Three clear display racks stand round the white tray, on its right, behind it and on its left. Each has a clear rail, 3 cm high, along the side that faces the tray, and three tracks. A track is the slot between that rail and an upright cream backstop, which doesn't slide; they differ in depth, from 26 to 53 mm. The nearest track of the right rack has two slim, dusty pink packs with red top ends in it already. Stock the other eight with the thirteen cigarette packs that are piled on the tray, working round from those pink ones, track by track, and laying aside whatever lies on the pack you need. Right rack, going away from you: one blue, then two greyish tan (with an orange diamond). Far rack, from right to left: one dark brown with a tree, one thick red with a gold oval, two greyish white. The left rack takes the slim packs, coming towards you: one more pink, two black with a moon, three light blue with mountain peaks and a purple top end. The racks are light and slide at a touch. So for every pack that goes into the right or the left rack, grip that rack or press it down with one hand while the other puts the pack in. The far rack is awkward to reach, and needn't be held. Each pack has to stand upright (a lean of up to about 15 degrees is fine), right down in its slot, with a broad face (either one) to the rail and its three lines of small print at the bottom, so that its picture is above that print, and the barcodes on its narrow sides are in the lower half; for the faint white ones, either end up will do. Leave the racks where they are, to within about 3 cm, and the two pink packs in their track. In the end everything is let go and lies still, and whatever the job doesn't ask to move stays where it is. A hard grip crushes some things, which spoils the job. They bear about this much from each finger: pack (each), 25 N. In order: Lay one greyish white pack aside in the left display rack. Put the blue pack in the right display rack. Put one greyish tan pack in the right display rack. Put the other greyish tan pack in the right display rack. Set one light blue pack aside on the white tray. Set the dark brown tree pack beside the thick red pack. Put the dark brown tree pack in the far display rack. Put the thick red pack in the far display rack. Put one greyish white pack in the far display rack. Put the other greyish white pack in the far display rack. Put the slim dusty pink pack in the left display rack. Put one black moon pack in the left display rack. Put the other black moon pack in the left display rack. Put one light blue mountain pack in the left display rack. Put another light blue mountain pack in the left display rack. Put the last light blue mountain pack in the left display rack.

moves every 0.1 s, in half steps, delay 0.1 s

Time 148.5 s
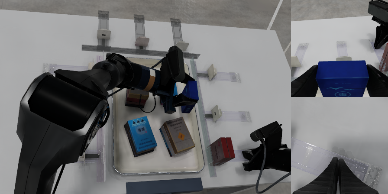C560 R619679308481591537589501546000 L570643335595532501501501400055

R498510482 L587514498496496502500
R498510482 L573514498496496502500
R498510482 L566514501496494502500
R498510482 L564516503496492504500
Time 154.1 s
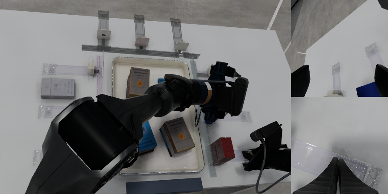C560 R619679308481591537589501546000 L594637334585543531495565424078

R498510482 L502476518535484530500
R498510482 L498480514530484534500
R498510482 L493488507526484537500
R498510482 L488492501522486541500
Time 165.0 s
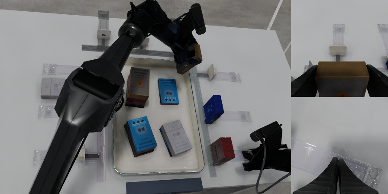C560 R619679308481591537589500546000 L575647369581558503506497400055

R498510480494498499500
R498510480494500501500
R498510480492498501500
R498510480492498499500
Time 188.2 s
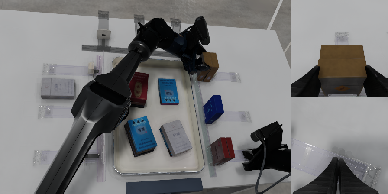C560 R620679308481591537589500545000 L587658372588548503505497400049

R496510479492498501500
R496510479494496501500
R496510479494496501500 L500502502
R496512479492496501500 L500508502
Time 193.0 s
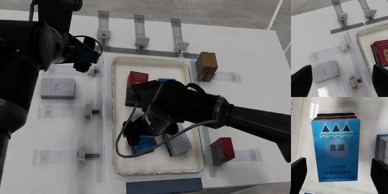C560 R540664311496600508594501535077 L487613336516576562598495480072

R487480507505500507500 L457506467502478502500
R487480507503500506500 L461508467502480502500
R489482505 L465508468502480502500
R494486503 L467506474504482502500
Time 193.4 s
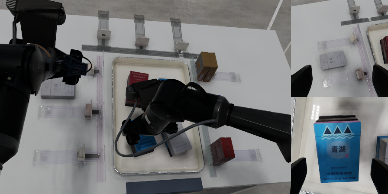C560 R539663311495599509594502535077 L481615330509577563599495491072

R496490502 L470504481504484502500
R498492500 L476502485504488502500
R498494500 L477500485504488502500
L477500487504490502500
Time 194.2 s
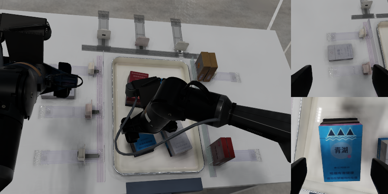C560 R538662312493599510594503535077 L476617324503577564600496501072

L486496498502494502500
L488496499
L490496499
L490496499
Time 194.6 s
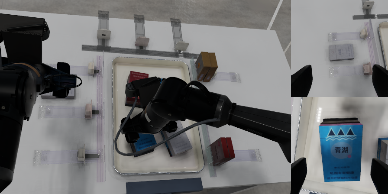C560 R538662312493599510594503535077 L475617324502577564600496502072

L492498499
L494498499
hold
hold
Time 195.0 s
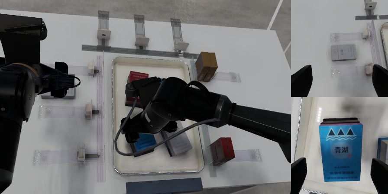C560 R538662312493599510594503535077 L474617324500577564600496504072

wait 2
R502512500
R504522502502498500500
R506530503
R508538505
R503536506
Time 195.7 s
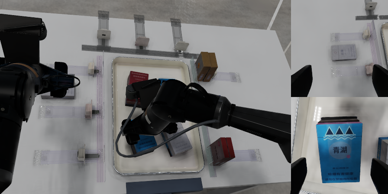C560 R539664311493599510593503535077 L474617324500577564600497504072

R503534506
R503534506
R504534504
R506528505
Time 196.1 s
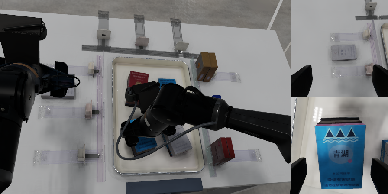C560 R538667311492599510593504536077 L474617324500576564600497504072

R506522505
R506518505502498498495
R506518505502498498495
R506518505500498498493
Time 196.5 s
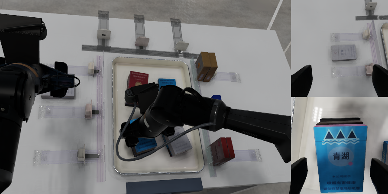C560 R538668311492599511593504536074 L474617324500576564600497504072

R504514502500500498493
R504512502500500498493
R504510502500500498493
R502506502500500498493
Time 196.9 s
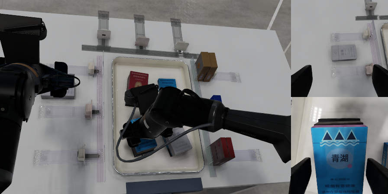C560 R539669312493599511593503537064 L474617324500576564600497504072

R502502502500500500493
R500500502500500500493
R500498500500500500493
R500498500500500500493
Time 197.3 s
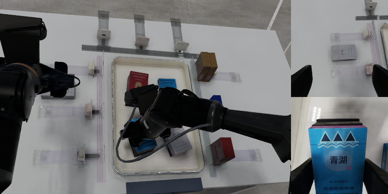C560 R539670312493599511593502537055 L474617324500576564600497504072

R500498500500500500494
hold
hold
hold
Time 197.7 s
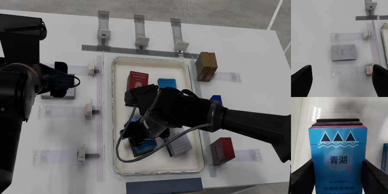C560 R539670312493599511593502537050 L474617324500576564600497504072

hold
R502476500500502500495
R504456502500502500506
R511438509502516502500
R523428515501528506500
R530438523501540508500
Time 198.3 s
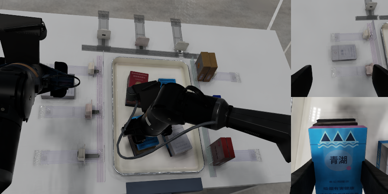C560 R540665312493599511594502534050 L474617324500576564600497504072

R533450528501546508500
R533464532499550506500
R531474532499550506500
R526484537499550506500
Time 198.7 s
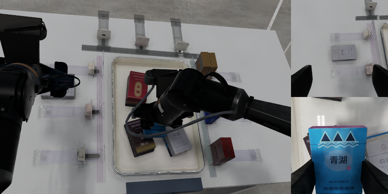C560 R545658317493599514599506510050 L474617324500576564600497504072

R521486543499550506500
R518492550499550506500
R516496556501550506500
R516506558500550504500
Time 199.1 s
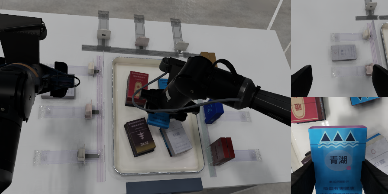C560 R548656323494599516598509483050 L474617324500576564600497504072

R515512560500550502500
R519516563498550502500
R523520563498550502500
R529524562498550500500
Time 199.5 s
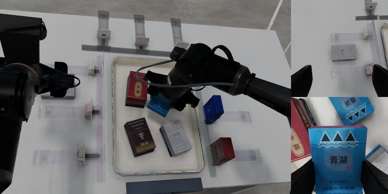C560 R550659332496598517590511457050 L474617324500576564600497504072

R532528560496548500500
R536534556496548498500
R539534551494544497500
R528526535496534498500
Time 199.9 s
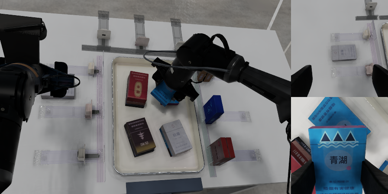C560 R555664342501599516576509435050 L474617324500576564600497504072

R523526525496526498500
R516526518496520496500
R512526515496518496500
R512524515496516496500
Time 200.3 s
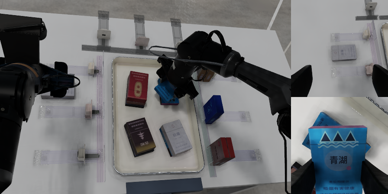C560 R559669346505599513566507425050 L474617324500576564600497504072

R511516509496512498500
R508512505496508498500
R504512502
R502514500
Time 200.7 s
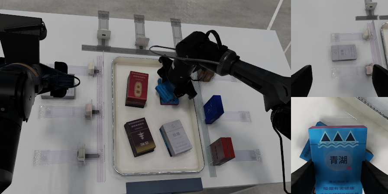C560 R560672347507599512562505422050 L474617324500576564600497504072

R502518500
R500518502
R500514500
R500510498
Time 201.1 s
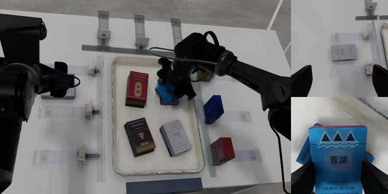C560 R560674347508599511562503421050 L474617324500576564600497504072

R502506498
R500506498
R500506498
R500504498
hold
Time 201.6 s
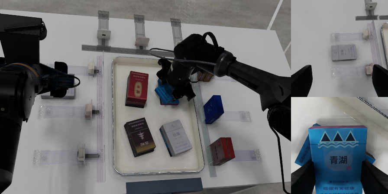C560 R560675347508599511561503421050 L474617324500576564600497504072

hold
hold
R500500500498500500528
R500500500498500500528
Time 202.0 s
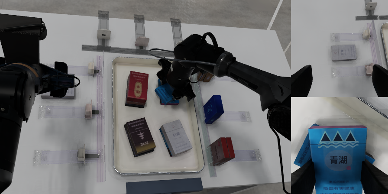C560 R561675347508599510561503421055 L474617324500576564600497504072

R500500502500500500517
R498498502
R498496502
R498498502
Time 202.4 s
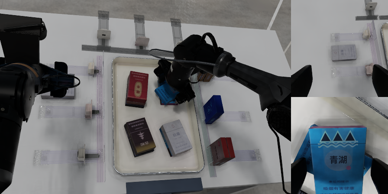C560 R561676347509599510561503421077 L474617324500576564600497504072

hold
R496472500504500502500
R494448499508498505500
R485428486513486510500
R479420471515476510500
R475444455511462505500
R470470446510454499500
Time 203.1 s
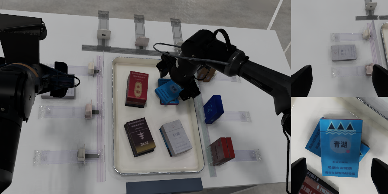C560 R559666345503599516565510425077 L474617324500576564600497504072

R468490444509448495500
R468496446507448491500
R468498448507448491500
R469498450507448493500
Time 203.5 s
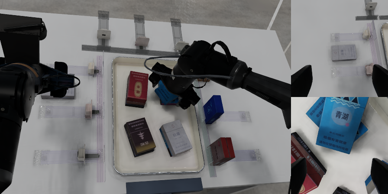C560 R554664338500598520582511444077 L474617324500576564600497504072

R469498450507448493500
R469496452507448493500
R469496450509448493500
R470496448509448493500
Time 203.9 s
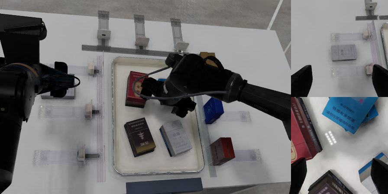C560 R550664331498597522595509469077 L474617324500576564600497504072

R472496449509448493500
R472496449509448495500
R472494447509446495500
R472494447509446495500
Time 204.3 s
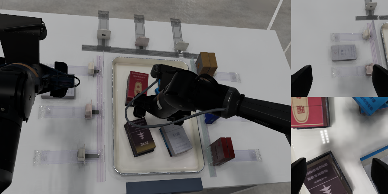C560 R545664323494597524600507496077 L474617324500576564600497504072

R476498449509450495500
R479500453509456495500
R484502462508464497500
R487506472506472497500
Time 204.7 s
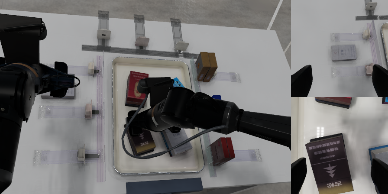C560 R541664316490596526598504522077 L474617324500576564600497504072

R490510481504478498500
R493512487504482498500
R495516489504486498500
R495518489504486498500
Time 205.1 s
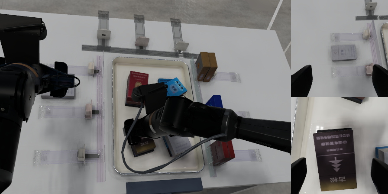C560 R539665314488596526595503532077 L474617324500576564600497504072

R495520487502486498500
R495520487502486498500
R499516490500490496500
R501512492500494496500
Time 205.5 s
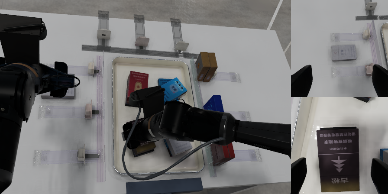C560 R538667313486595527593503536077 L474617324500576564600497504072

R501508494500494498500
R501506494
R500506496
R503506494
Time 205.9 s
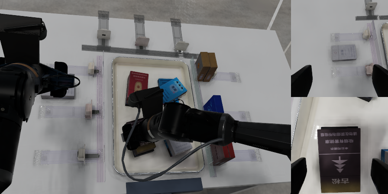C560 R538668313486595527593503537077 L474617324500576564600497504072

R502504496
R500502496
hold
hold
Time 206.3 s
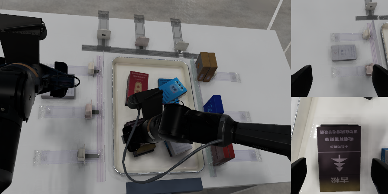C560 R539668312486596526592503539077 L474617324500576564600497504072

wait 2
R500512504
R499522508
R501530508
R501530508500502500500
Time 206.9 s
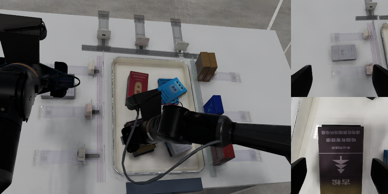C560 R538670312486595526592503540077 L474617324500576564600497504072

R501526508
R501522510
R501514508
R501508506
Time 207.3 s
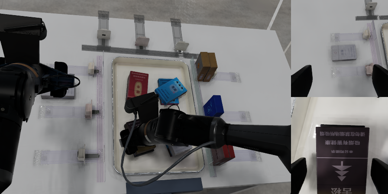C560 R538674313486595526591502541077 L474617324500576564600497504072

R503502506500506500495
R503502506500506500495
R503502506500506500493
R504502504500504500493
